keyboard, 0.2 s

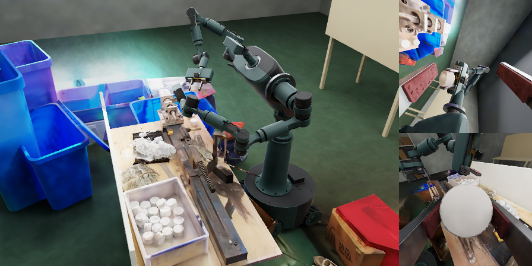R -26 919 1792, -24 33 -91, -95 10 28, 48. L -106 881 1682, -18 10 98, -39 -92 2, 78. Camera 1268, 0 56 83, 100 0 0

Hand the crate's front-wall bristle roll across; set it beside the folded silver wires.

R> a9 f118 w23 i15 e1 l4 x12
